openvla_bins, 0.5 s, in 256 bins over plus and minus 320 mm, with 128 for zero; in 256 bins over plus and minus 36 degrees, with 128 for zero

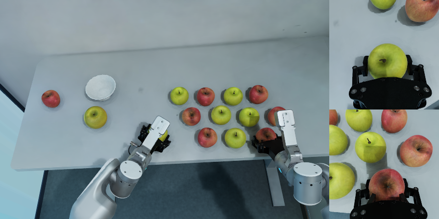R 319 92 900, -4 -32 95, 99 -14 -1, 57. L -24 79 940, 29 -39 87, 86 51 -6, 63. Camera 874, -8 -51 -85

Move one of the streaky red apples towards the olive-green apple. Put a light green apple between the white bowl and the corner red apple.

121 116 105 128 125 125 58 117 115 114 127 125 126 80
